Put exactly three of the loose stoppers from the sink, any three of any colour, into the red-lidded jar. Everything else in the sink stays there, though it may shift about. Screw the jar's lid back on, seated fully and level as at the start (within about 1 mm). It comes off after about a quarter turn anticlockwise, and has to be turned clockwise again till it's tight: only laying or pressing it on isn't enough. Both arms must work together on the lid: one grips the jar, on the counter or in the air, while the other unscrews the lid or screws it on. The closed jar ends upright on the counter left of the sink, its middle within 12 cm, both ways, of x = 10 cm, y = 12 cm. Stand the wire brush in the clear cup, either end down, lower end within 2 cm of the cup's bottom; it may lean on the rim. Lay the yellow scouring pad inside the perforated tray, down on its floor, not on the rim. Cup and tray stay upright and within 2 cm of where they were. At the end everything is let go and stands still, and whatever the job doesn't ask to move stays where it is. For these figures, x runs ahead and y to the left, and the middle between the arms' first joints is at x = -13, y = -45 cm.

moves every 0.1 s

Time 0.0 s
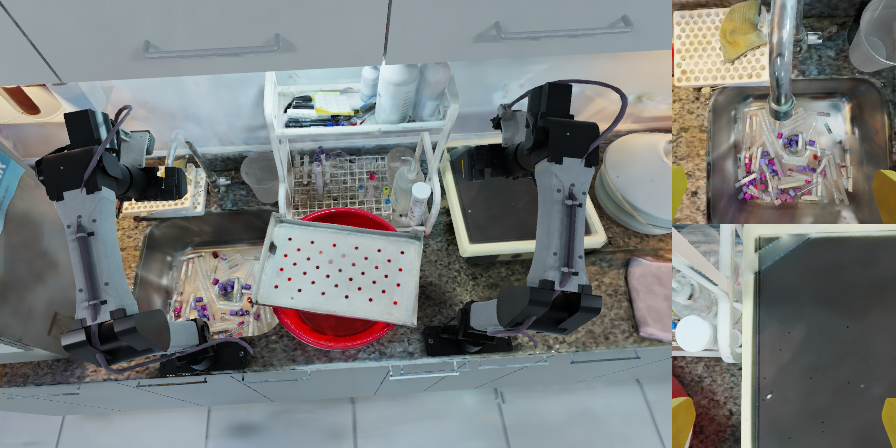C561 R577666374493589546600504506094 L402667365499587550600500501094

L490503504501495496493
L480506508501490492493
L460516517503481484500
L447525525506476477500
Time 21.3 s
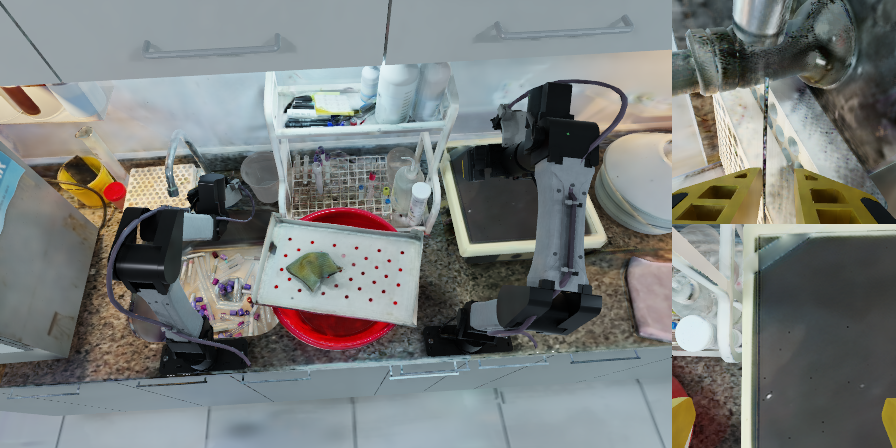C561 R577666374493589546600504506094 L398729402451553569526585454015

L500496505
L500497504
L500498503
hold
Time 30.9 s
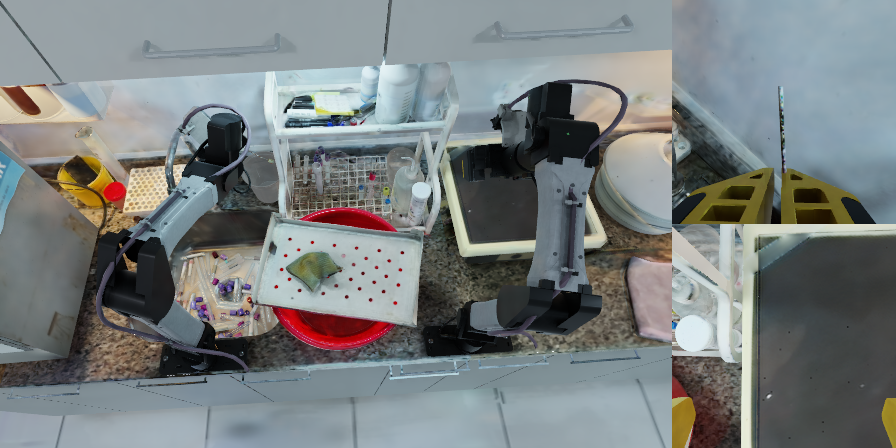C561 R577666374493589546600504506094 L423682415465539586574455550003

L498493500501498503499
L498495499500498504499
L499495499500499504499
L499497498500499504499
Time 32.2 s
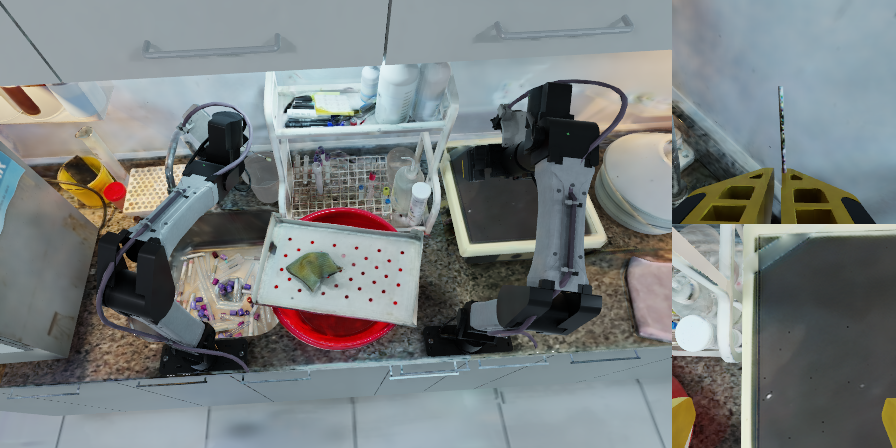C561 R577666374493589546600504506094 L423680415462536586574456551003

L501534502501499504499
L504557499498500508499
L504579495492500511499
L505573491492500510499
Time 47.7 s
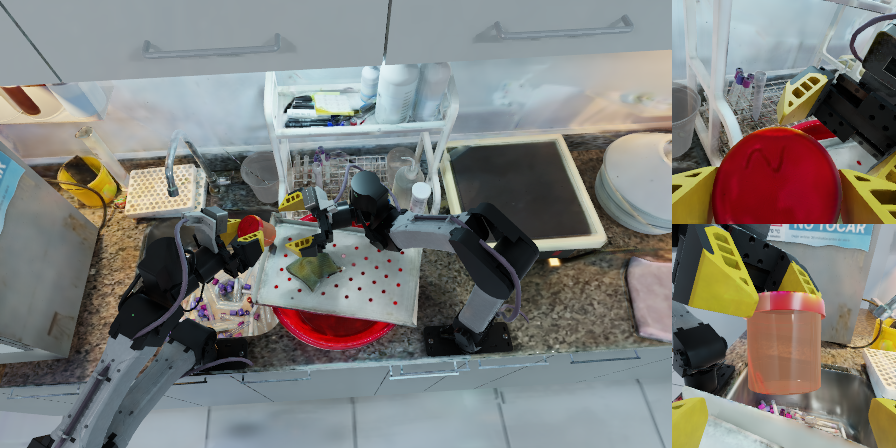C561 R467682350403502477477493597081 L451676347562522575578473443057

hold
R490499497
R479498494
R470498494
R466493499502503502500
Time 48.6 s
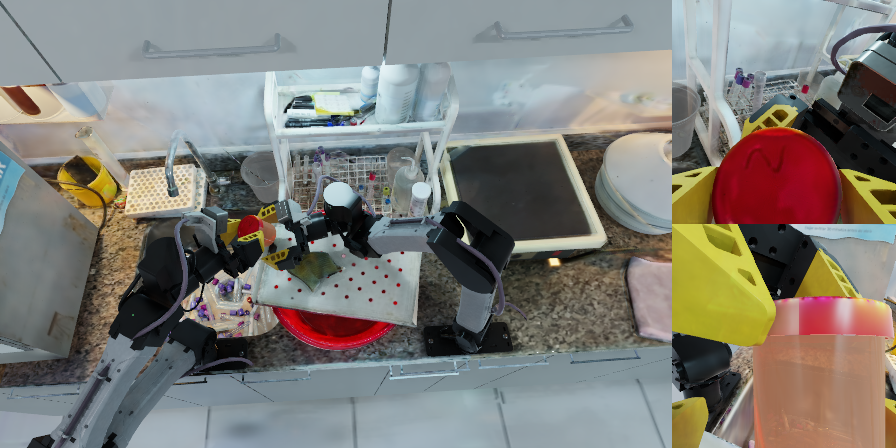C561 R454685344404503473473494596081 L451676347562521575578473443057

R493488509502504502500
R494487508502504503500
R495487507502503503500
R495487507502503503500
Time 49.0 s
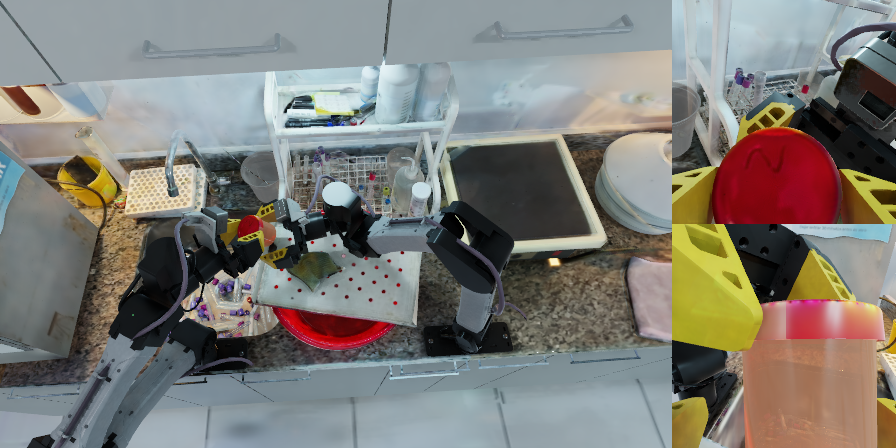C561 R453684345403503475475494597081 L451676347562521575578473443057

R496489506502502503500
R497493504
R499497502
hold
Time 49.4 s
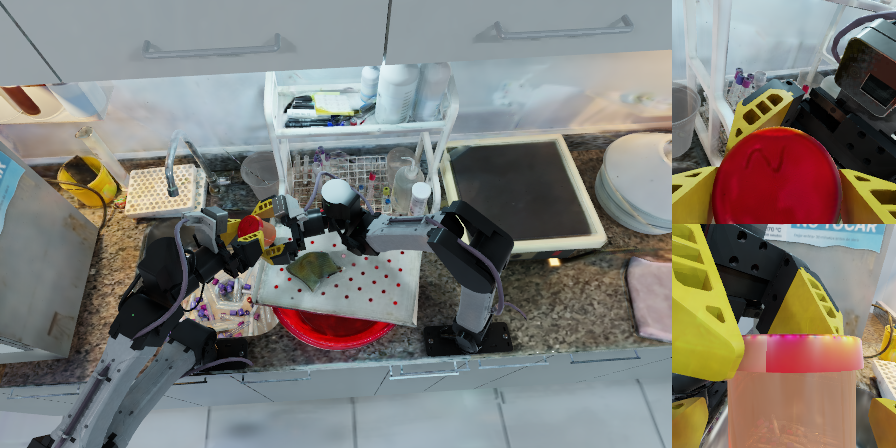C561 R452682346403502477477492597081 L451676347562521575578473443057

hold
hold
hold
R499499500500500500460
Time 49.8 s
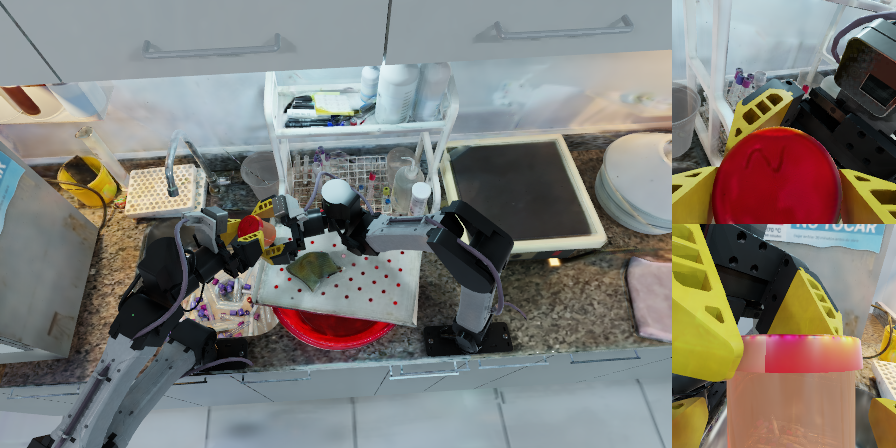C561 R452682346403502477477492597070 L451676347562521575578473443057

R499499500500500500460
R499500500500500500471
R499500499500499500481
R499500498500499499481
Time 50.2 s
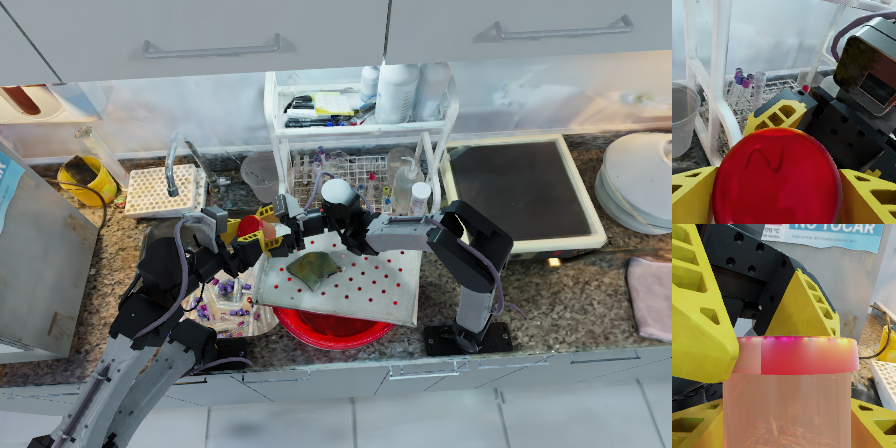C561 R452682346403501477477492597050 L451676347562521575578473443057

R499500499500499500481
L500501500500500500516
L500501500500500500516
L500501500500500500512
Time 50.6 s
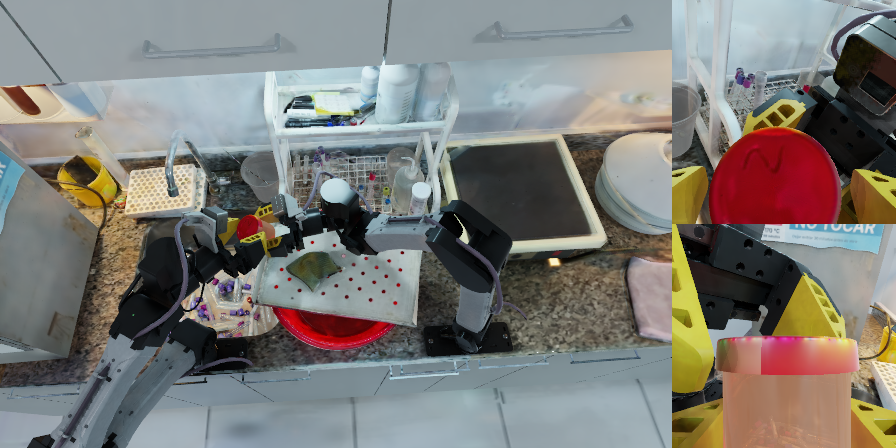C561 R452682346403501477477492597050 L451676347562521576578473444072

hold
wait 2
L500500499494502504500
L500500499487503508500
L501496498477507515500
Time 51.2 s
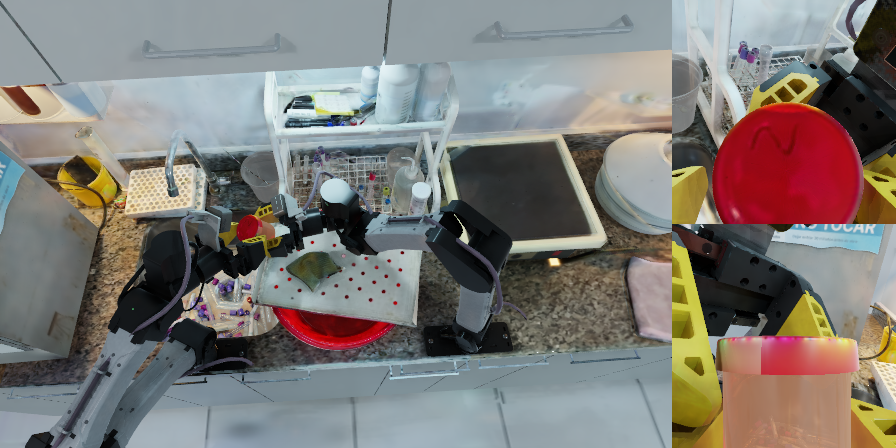C561 R452682346403501477477492597050 L450681346560537571580471448072

L502485498473511518500
L504482498472514519500
L505482500473515518500
L505482500476515516500
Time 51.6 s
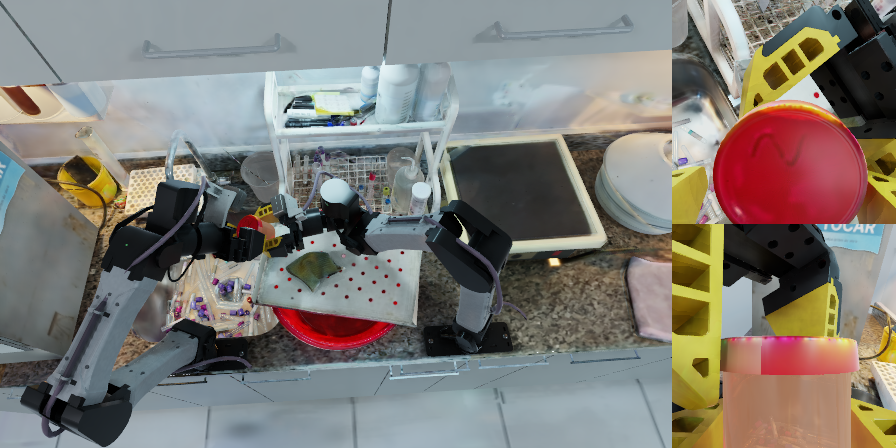C561 R452682346403501477477492597050 L450681344552576539582467454072

L505483502479514515500
L504486502485512511500
L503486503490509508500
L502489502494507506500
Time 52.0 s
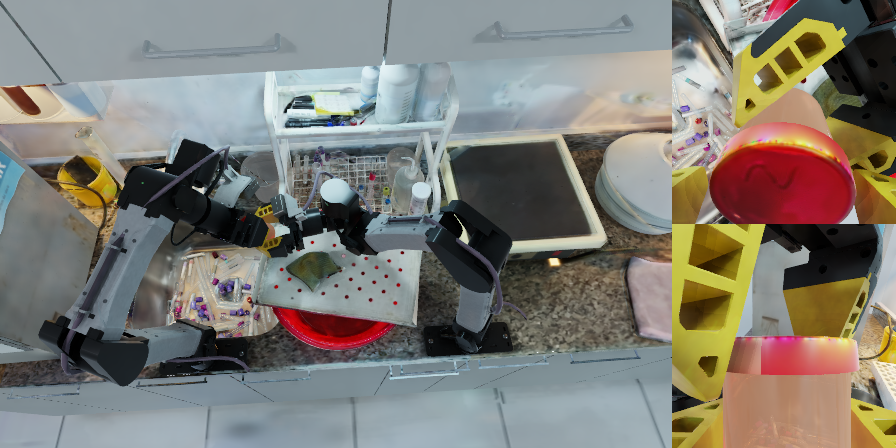C561 R452682346403501477477492597050 L450679344543589513582467454072

L502490502496505504500
L501492501499504503500
L501493500501504501500
L501493500502503500500
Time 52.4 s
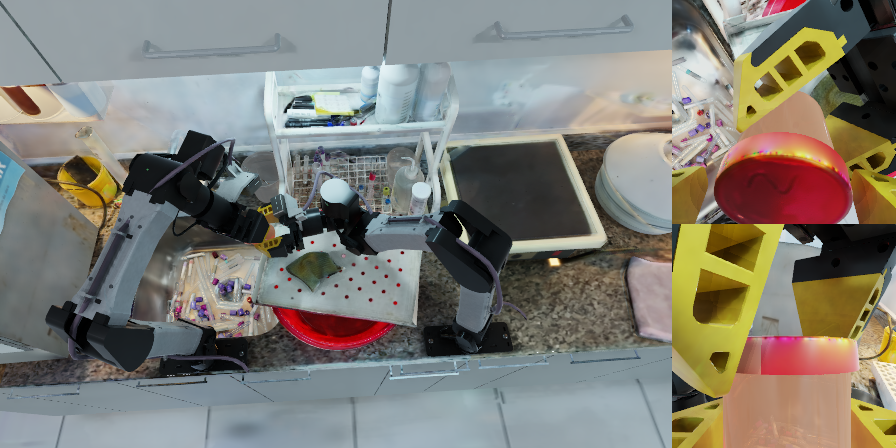C561 R452682346403501477477492597050 L450679345541591509582467454072

L501494499502503500500
L501494499
L501495499
L501497500
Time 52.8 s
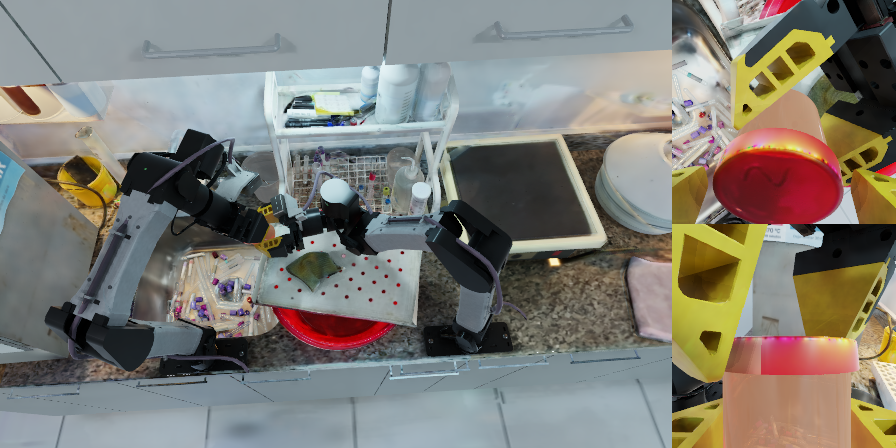C561 R452682346403501477477492597050 L450677345541591510581468452072

hold
hold
hold
hold
hold
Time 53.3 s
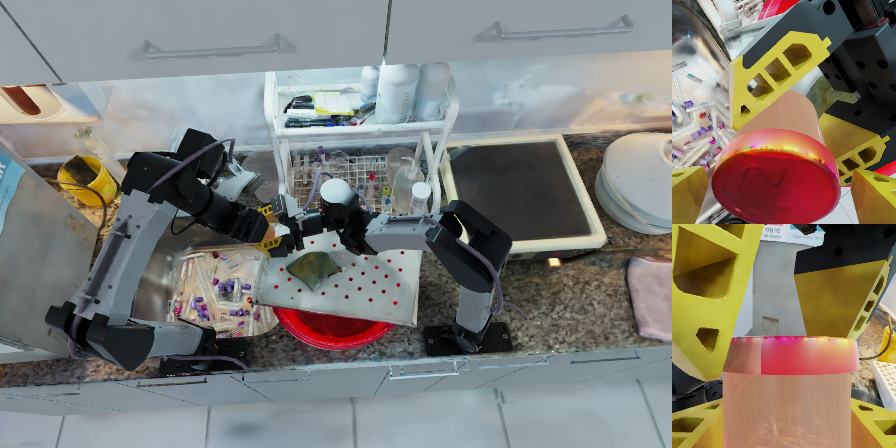C561 R452682346403501477477492597050 L450677345541591510581468451072

L499499500500499500469
L498499500500499500468
L498499500500500500483
L499499500500500500483
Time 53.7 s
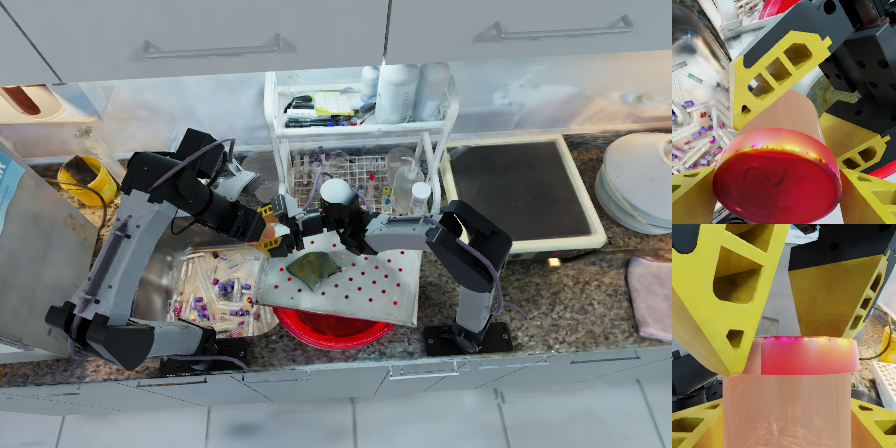C561 R452682346403501477477492597050 L450677345541591510581468451058

L499499500500499500483
L498500500
L498499500
L499499500
L499499500496493498490
L499499500492486497490
L500499500485471494490
L501499501478458491490
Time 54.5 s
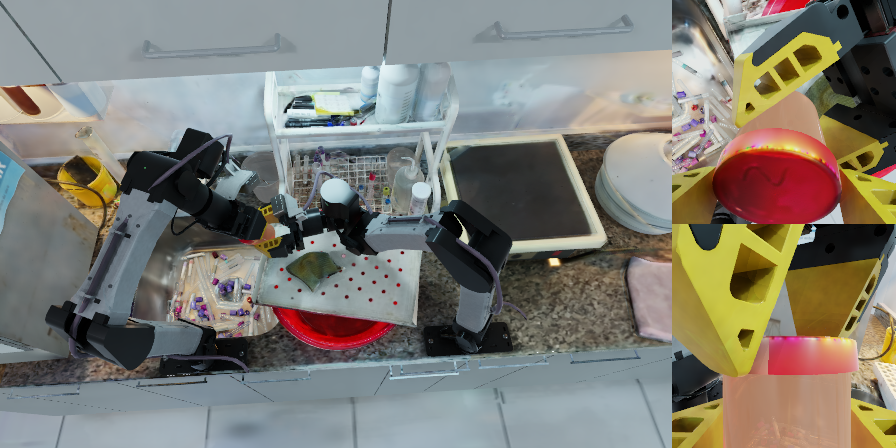C561 R452682346403501476476492597050 L450677344542590509586463464058

L500500500472447489490
L501500500468441487490
R501502500 L501501500466437487490
R501502500 L501501499466436486490
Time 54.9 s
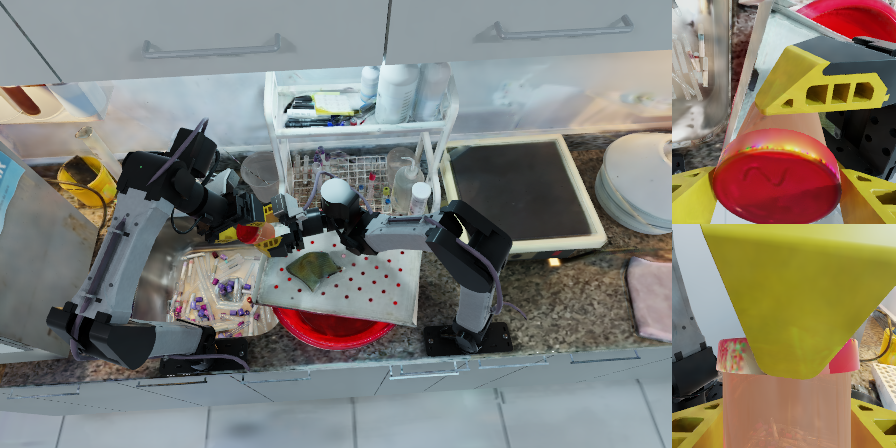C561 R452682346403501477477492597050 L451676344547588508585452524058

R501502500 L501501499468440487490
L501501499469443487490
L501500499475453489490
L500500499480462491490
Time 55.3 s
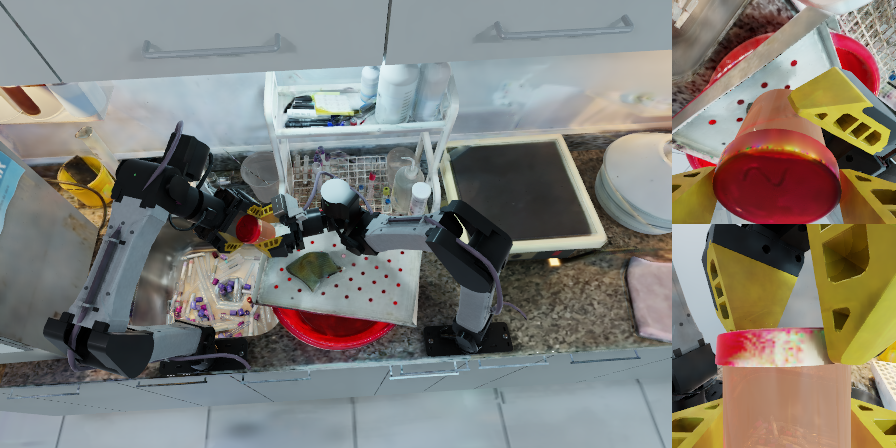C561 R452682346403501477477492597050 L451676344551586511554458573058

L500498498485474493490
L500497498489482494490
L498494498493489495490
L497490497496493496490
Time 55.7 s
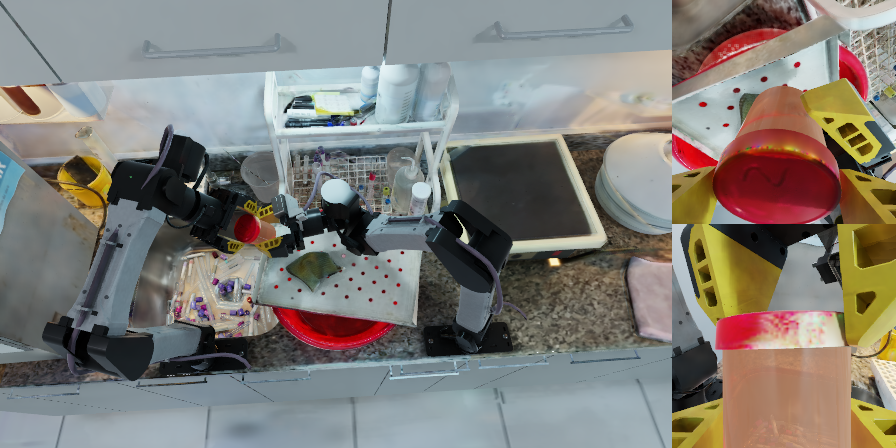C561 R452683346403502477477492597050 L450675343552585512539464585058

R500498499 L498491498498496497490
R499498499 L500494500500497497490
R499498499 L501498500499498498490
R500498499 L501498499499498498490
R500498499 L501498499499498498490
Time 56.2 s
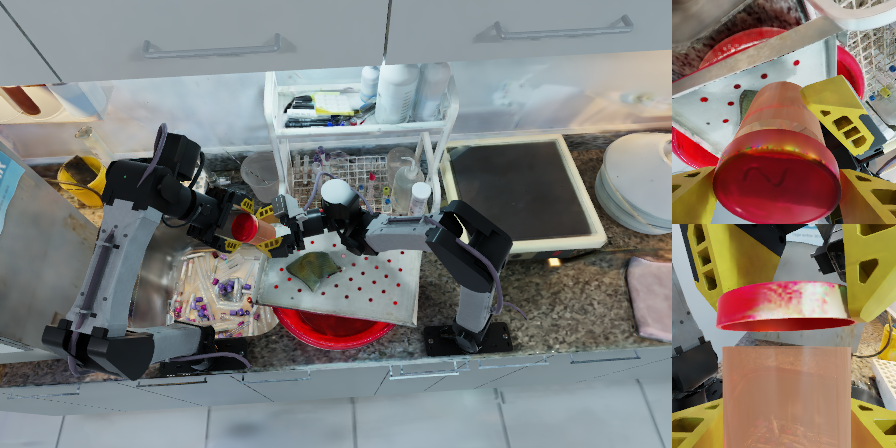C561 R452683346403502477477492597050 L450673343552585513538464585058

R499498499 L501498499499498498490
R499498499
R499498499
R499498500
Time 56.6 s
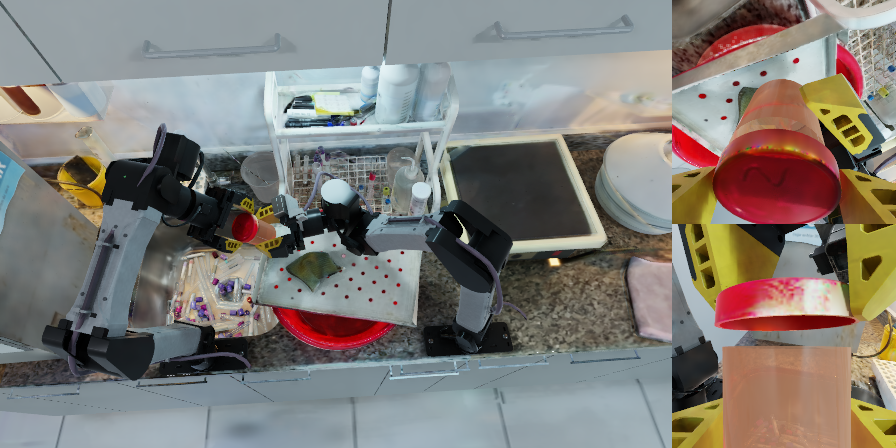C561 R452683346403502477477492597050 L450673343553584513536464586058

R500498500
R500498500
hold
R500498500
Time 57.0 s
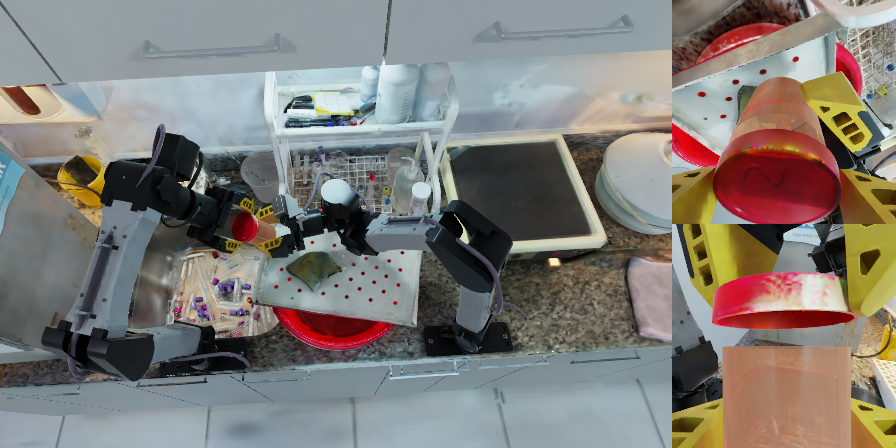C561 R452683346403502477477492597050 L450673343553584513536464586058

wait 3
L496495500
L491490499501501500490
L478493507508503503490
L468500516515507506490
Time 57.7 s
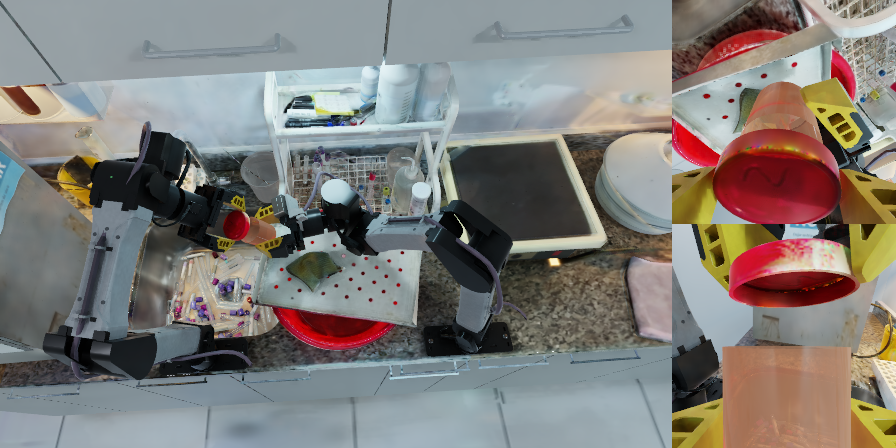C561 R452683346403502477477492597050 L445671344552584517533462586058

L452510519521512513490
L441516518525516518490
L433527517524522525490
L430534518522527530490
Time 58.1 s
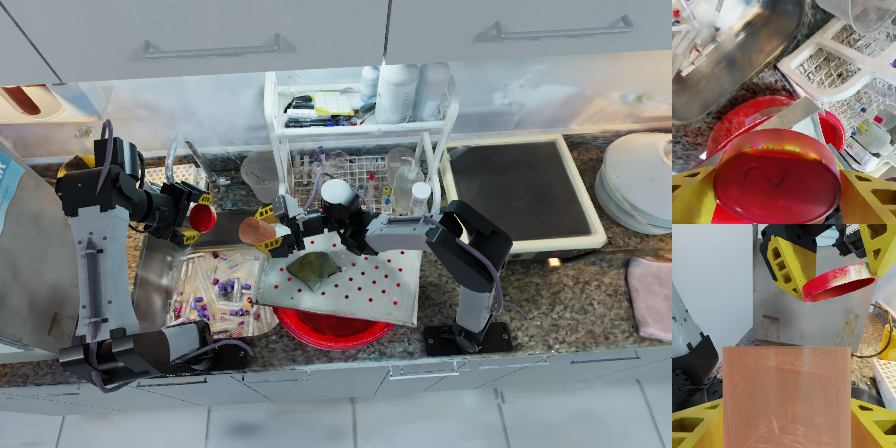C561 R452683346403502477477492597050 L425674350540585534545449573058

L431541517516532532490
L432546516511535533490
L437549513505538532490
L441551510500540530490
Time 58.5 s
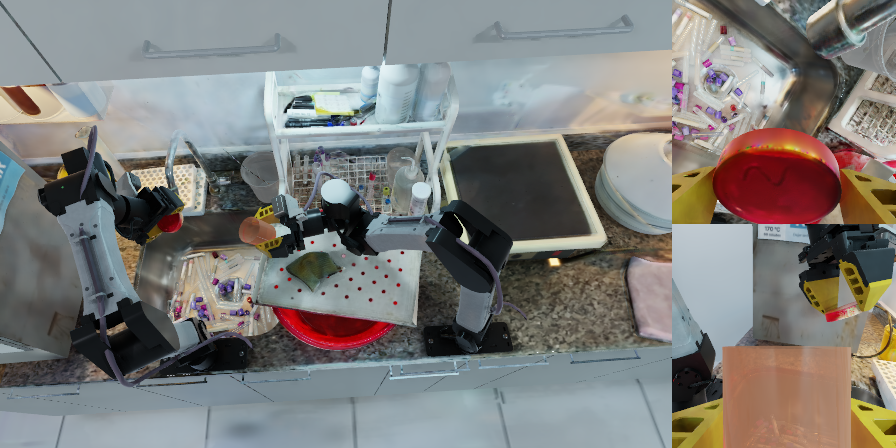C561 R452683346403502477477492597050 L403686356523590537576459550058

L448547506497541528490
L452545505495541527490
L458543503493541524490
L461542502491541523490
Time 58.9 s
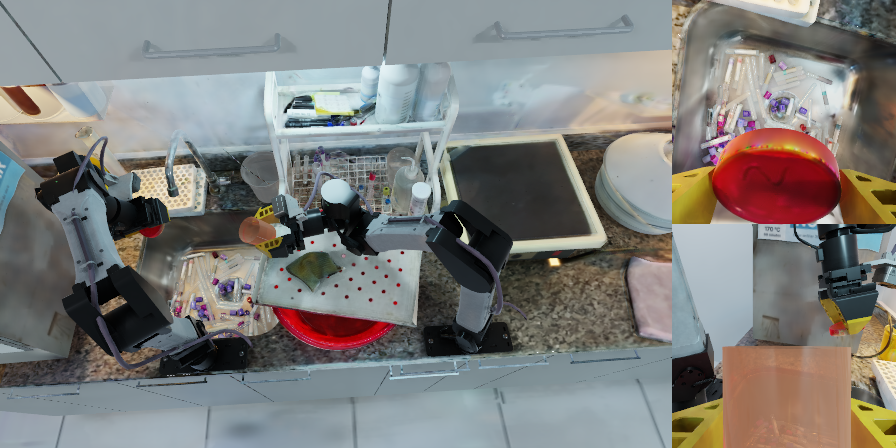C561 R452683346403502477477492597050 L388697359512595529597482519058

L464541502489541521490
L466540502488541519490
L467539502487542517490
L467538503487542516490
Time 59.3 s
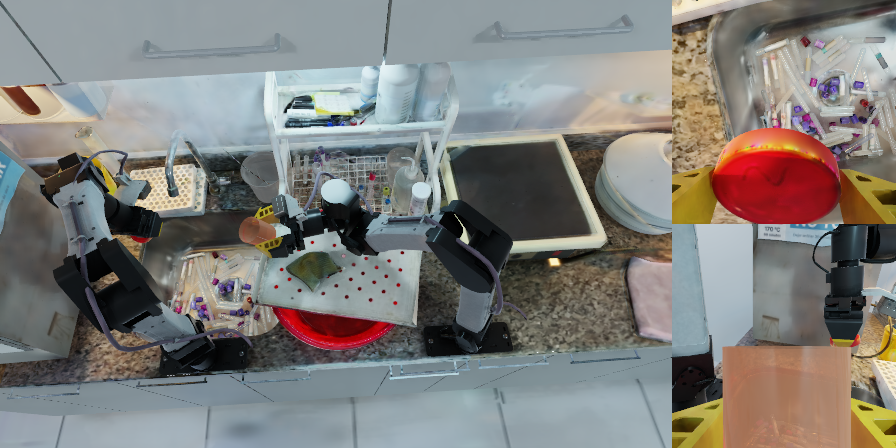C561 R452683346403502477477492597050 L378708361505599517598498482058

L466536504488542515490
L465534505489542514490
L464533506488543512490
L463533507488543510490
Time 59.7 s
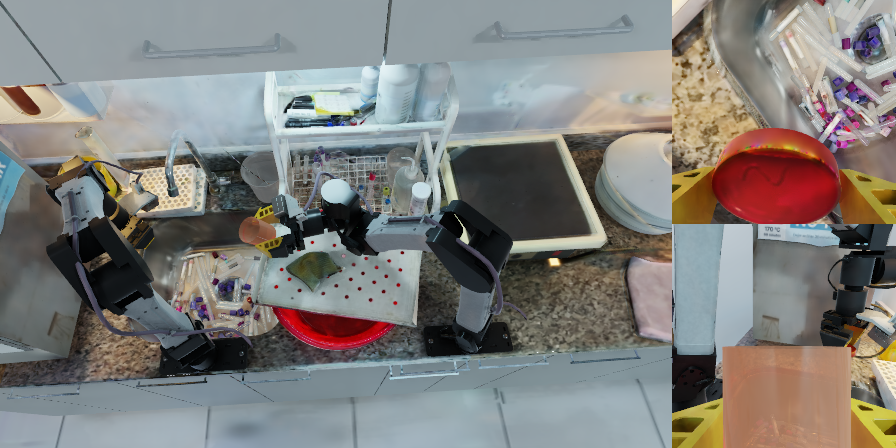C561 R452683346403502477477492597050 L369717363499600507586504450058

L463534508488544509490
L464535507488544507490
L470533504489539506490
L474532503490534505490
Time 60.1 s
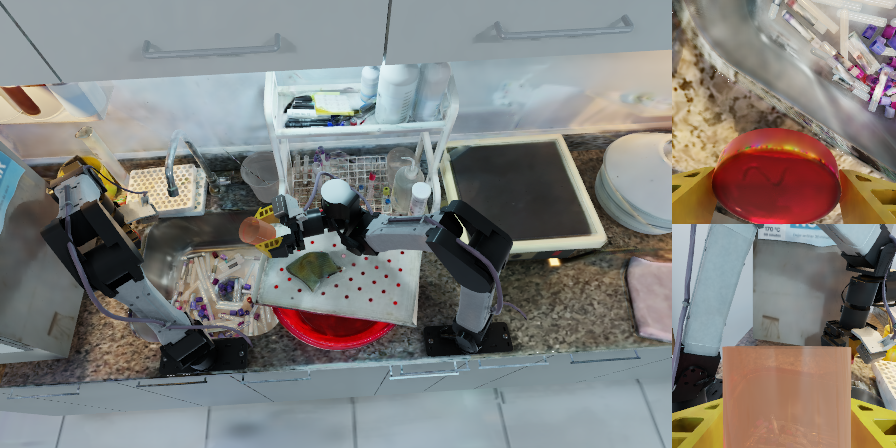C561 R452683346403502477477492597050 L358728366494600498557502418058

L482529501492525503490
L488529500494517502490
L493525499496510501490
L498524496496505500490
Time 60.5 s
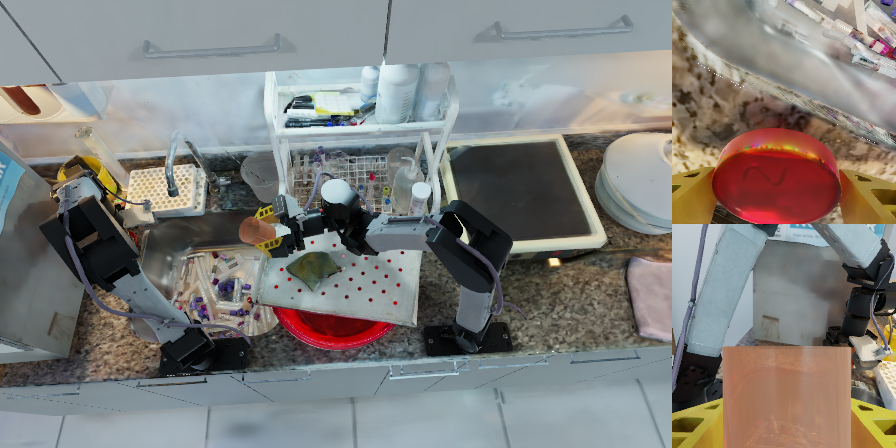C561 R452683346403502477477492597050 L354733368491600499544503410058

L502526492494503499490
L503528490494502499490
L503524491494502499490
L503519491494502499490
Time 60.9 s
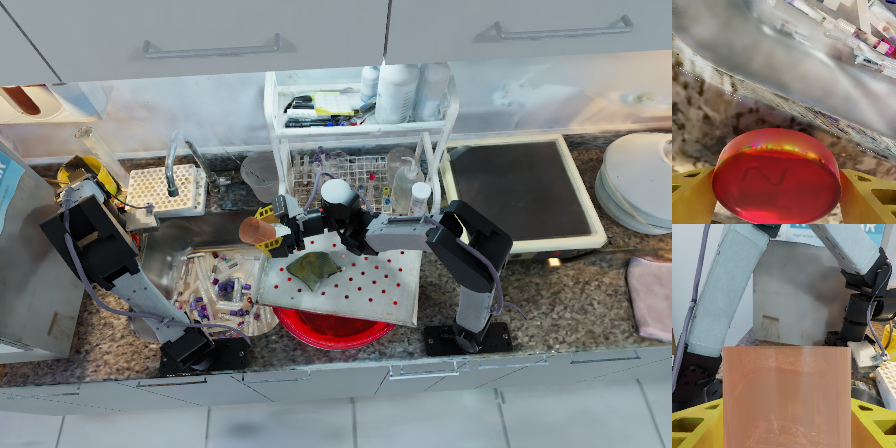C561 R452683346403502477477492597050 L354737368491600499543503410058

L503516492494502499490
L502515492495502499490
L502515492495502499490
L503516492495502499490
L503513493495502499490
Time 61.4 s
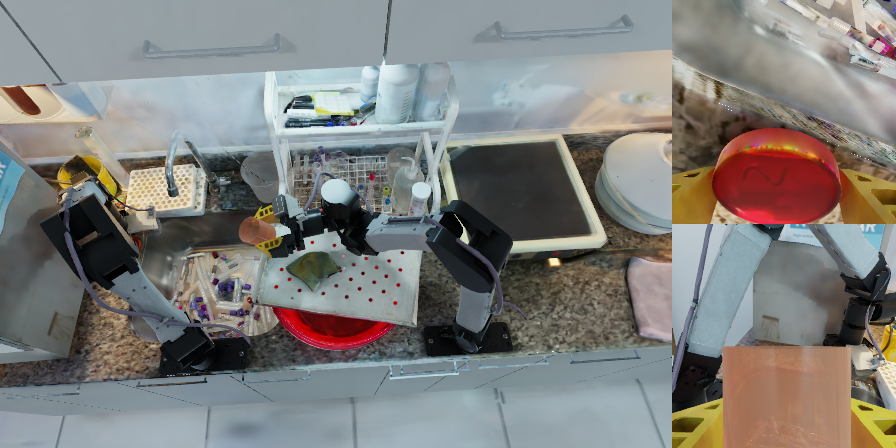C561 R452683346403502477477492597050 L354739367491600496542500409058

L501507496497501499490
L500502499
hold
hold
hold
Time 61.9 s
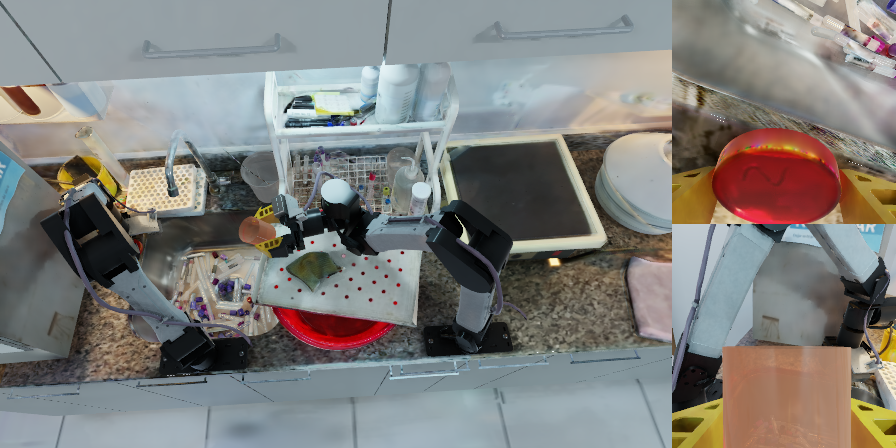C561 R452682346403502477477492597050 L354741366492599494542498409058

L500500500500500500519
L500500500500500500519
L500500500500500500514
hold
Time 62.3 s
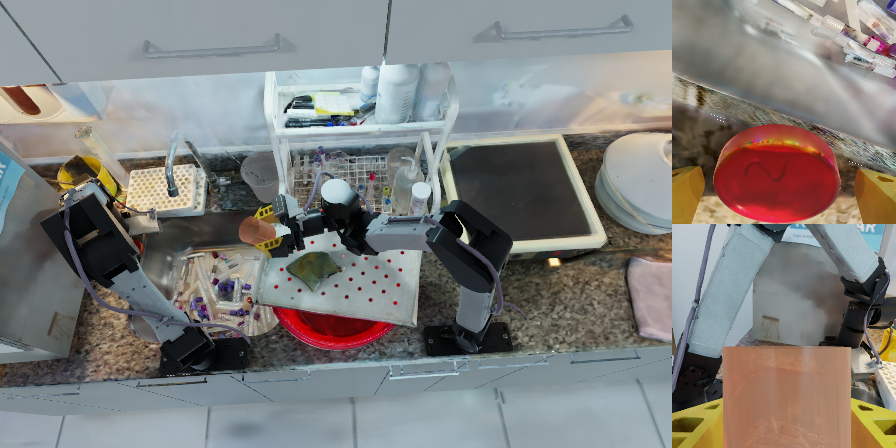C561 R452682346403502477477492597050 L354741366492599494542498409076

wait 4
L495487507503500502500
L490474514506500505500
L510472505504503503500
L532472492500505500500
L558484474498506498500
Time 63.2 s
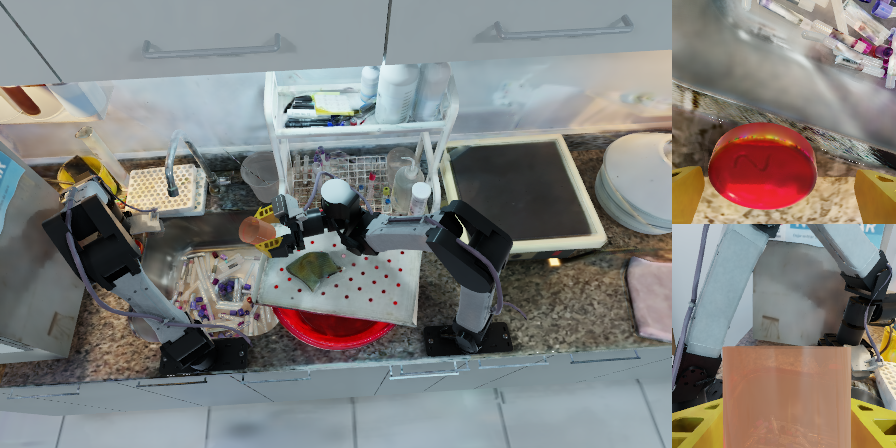C561 R452682346403502477477492597050 L360737364493599492539496408076

L574498467498505498500
L571523464499495497500
L562542468500485497500
L556555479502470495500
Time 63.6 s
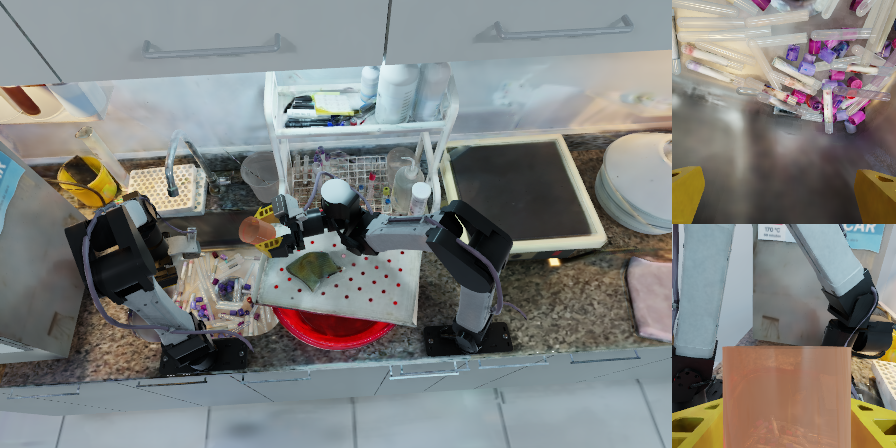C561 R452682346403502477477492597050 L382748352495599488539491408076

L556560490504460493500
L555563494503456495500
L557566486498455496500
L546556490500458498500
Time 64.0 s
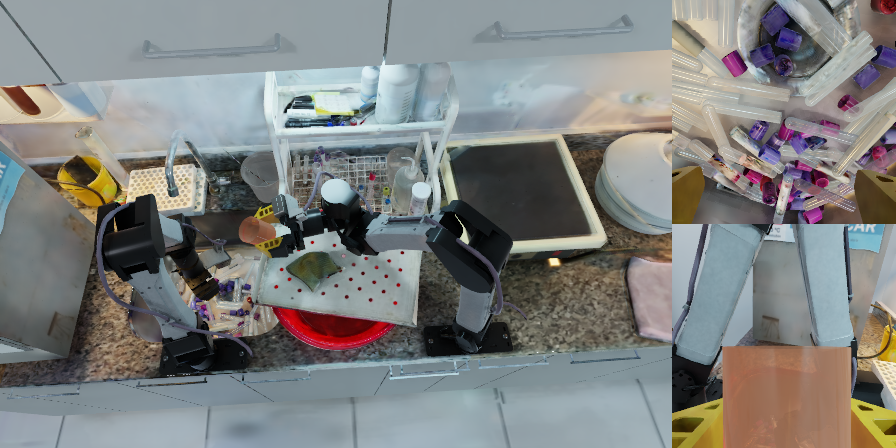C561 R452682346403502477477492597050 L399770350500600491567494426076

L533546498503460501500
L517533506505468501500
L508527508505477500500
L503522506504485499500
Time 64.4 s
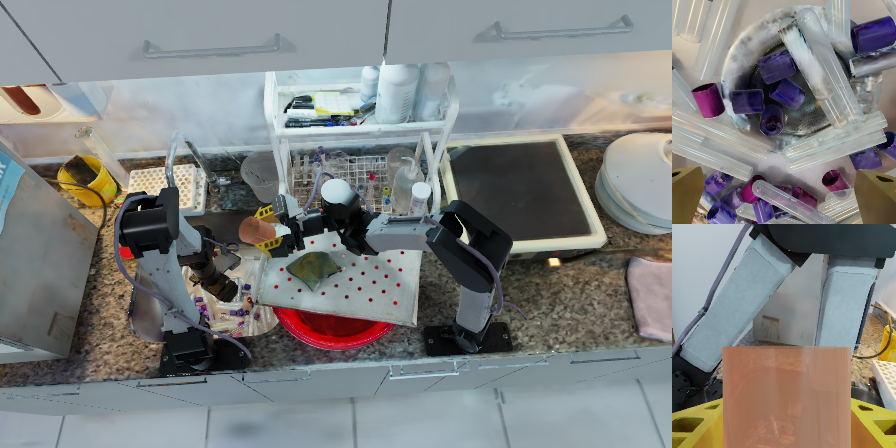C561 R452682346403502477477492597050 L404783351499600497585500447076

L503518504502491499500
L503510502501495499500
L502504505502497499500
L502500508503498499500
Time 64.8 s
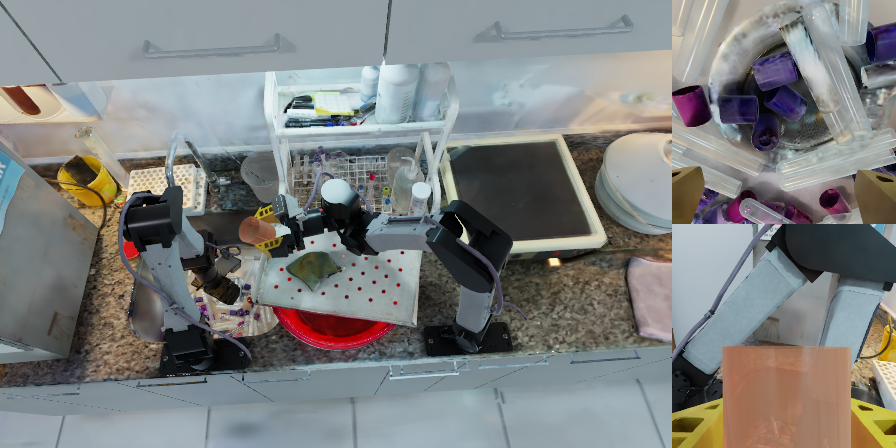C561 R452682346403502477477492597050 L404787350499600497587499451076

L502499507502498499500
L502499506502498499500
L502499506502498499500
L502499506
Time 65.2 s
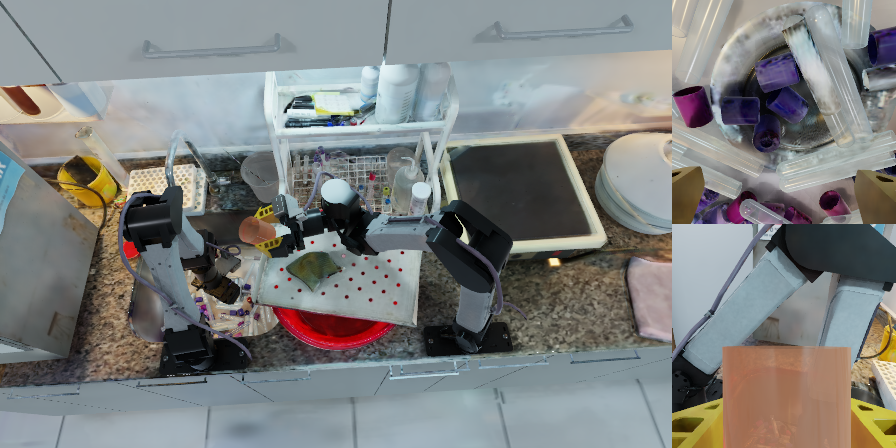C561 R452682346403502477477492597050 L404787351499600497588500452076

L502499506
L502499505
L501499505
L501499503
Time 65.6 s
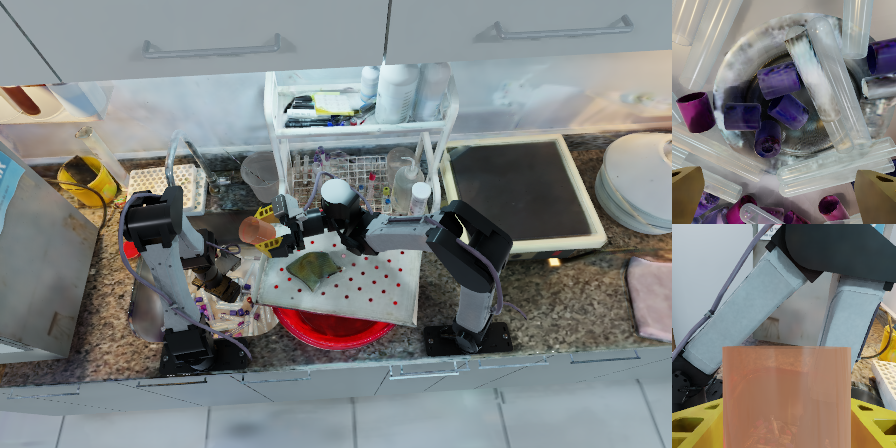C561 R452682346403502477477492597050 L404787352500600498588499453076

L500499502
hold
hold
L500500501500501500460
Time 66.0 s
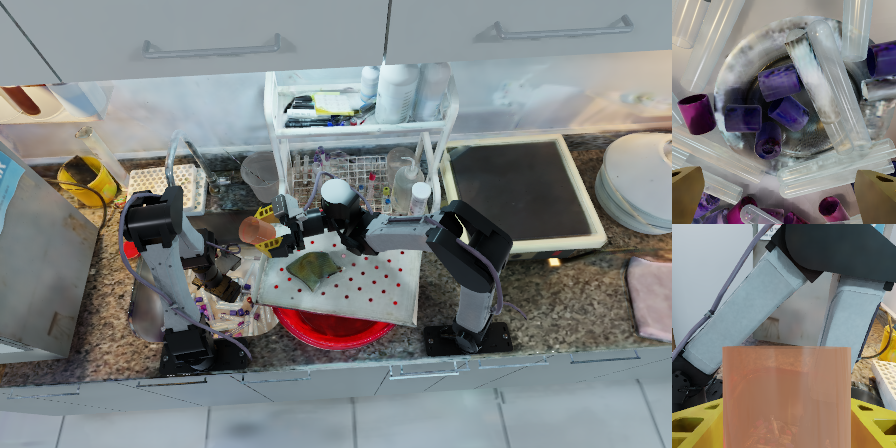C561 R452682346403502477477492597050 L404787352500600498588499453065

L500500501500501500460
L500500501500501500472
L500500500500500500490
L500500499500500500495
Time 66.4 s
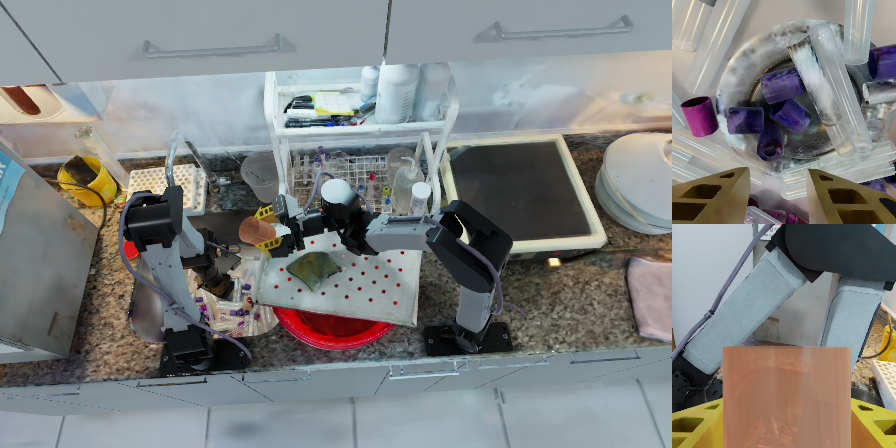C561 R452682346403502477477492597050 L404787352500600499588500453027

hold
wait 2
L498504500
L496507500
L494511499
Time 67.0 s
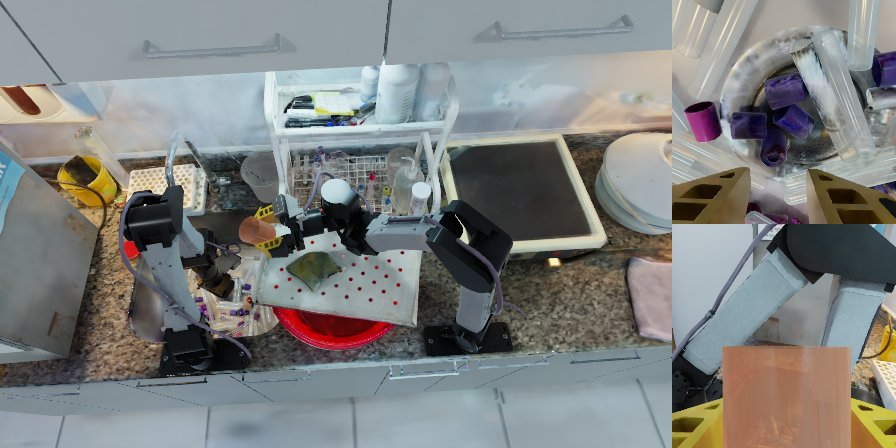C561 R452682346403502477477492597050 L404788353499600500588500453027

L493513498
L494513498
L495513498
L497512498
